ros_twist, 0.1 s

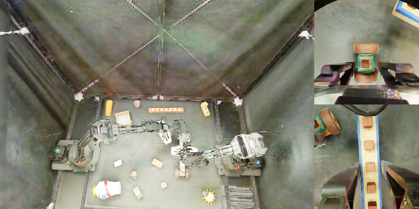R 63 -157 76, 53 -3 -85, -2 -100 2, 31. L 145 -51 30, 8 -21 -97, -92 -38 0, 46. Camera -219 11 1244, 44 0 -90, 3 -100 2

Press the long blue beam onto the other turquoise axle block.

right_twist: {linear: {x: 0.000, y: 0.000, z: 0.000}, angular: {x: 0.00, y: 0.00, z: 0.00}}
right_gripper: {position: 0.000}
left_twist: {linear: {x: 0.018, y: 0.006, z: 0.106}, angular: {x: -0.21, y: -0.17, z: 0.01}}
left_gripper: {position: 0.046}
